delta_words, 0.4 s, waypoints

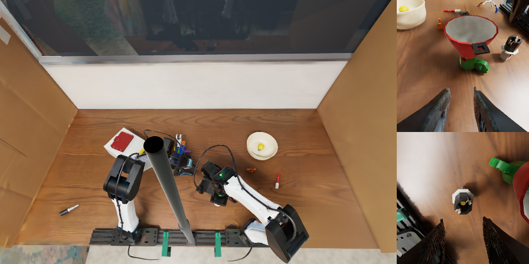R 82 905 245, 0 100 0, 30 0 95, 45. L -35 929 383, 87 46 -17, -18 0 -98, 25. Camera 1017, -1 83 55, 100 1 0

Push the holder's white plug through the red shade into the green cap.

R down 55 near 1 cw 4 open 1 L right 0 tipaway 0 open 1
